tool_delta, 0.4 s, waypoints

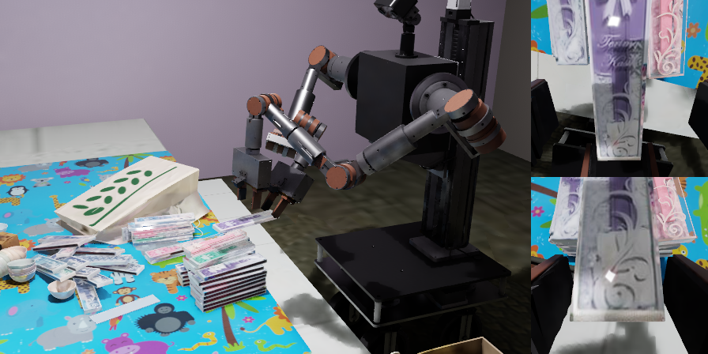R 17 741 1734, -53 77 -35, -55 0 84, 49. L -50 691 1693, -8 100 -4, -54 -1 84, 72. Camera 946, 0 34 94, 100 0 0

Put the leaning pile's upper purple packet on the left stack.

R502500499500500500490 L500500507501500499500
